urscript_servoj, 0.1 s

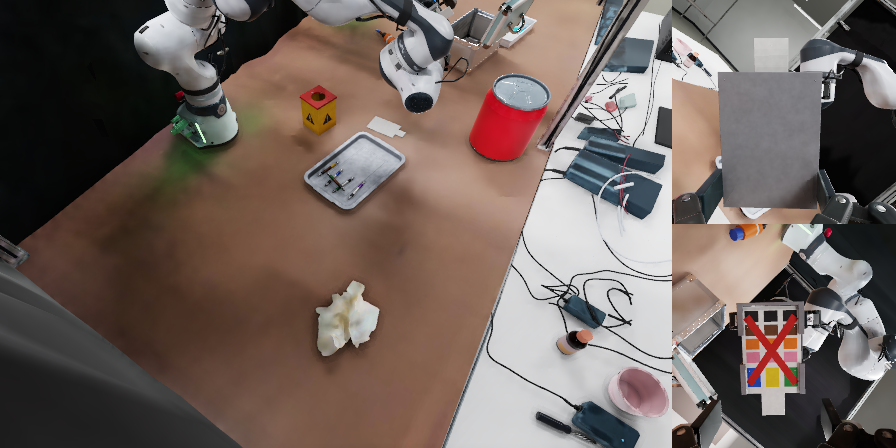R joints -6 39 31 -99 78 106 92, 537 -56 301, -28 96 0, -68 -20 70, 83. L joints -8 21 -28 -131 -134 119 121, 467 17 250, 28 -96 -1, -68 -20 71, 76. Camera 841 -1129 868, -29 48 -83, 86 52 0
servoj([-0.1117, 0.6846, 0.5374, -1.7302, 1.3651, 1.8450, 1.5990]) # right
rq_move(12) # right
servoj([-0.1463, 0.3738, -0.4964, -2.2909, -2.3416, 2.0688, 2.1167]) # left
rq_move(34) # left

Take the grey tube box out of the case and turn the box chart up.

servoj([-0.1106, 0.6845, 0.5361, -1.7303, 1.3669, 1.8450, 1.5983]) # right
rq_move(11) # right
servoj([-0.1428, 0.3696, -0.4996, -2.2935, -2.3450, 2.0646, 2.1190]) # left
rq_move(150) # left
